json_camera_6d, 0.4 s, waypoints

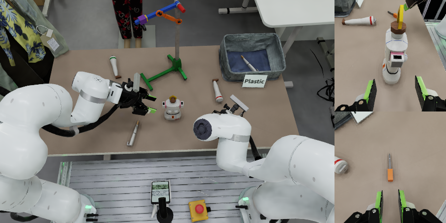R 276 42 1112, 49 -6 87, 68 64 -34, 28. L -57 -29 1119, 89 26 39, 3 79 -61, 65. Camera 1093, -1 -45 -89
{"right": {"position": [0.276, 0.042, 1.112], "rotation": [0.541, -0.762, -0.355, 0.685, 0.645, -0.339], "gripper": 0.028}, "left": {"position": [-0.057, -0.029, 1.119], "rotation": [0.463, -0.551, -0.695, 0.035, 0.794, -0.607], "gripper": 0.065}}

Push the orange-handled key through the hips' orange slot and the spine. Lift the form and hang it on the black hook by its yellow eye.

{"right": {"position": [0.276, 0.042, 1.112], "rotation": [0.542, -0.762, -0.355, 0.685, 0.645, -0.339], "gripper": 0.028}, "left": {"position": [-0.058, -0.003, 1.166], "rotation": [0.486, -0.406, -0.774, 0.024, 0.891, -0.453], "gripper": 0.065}}
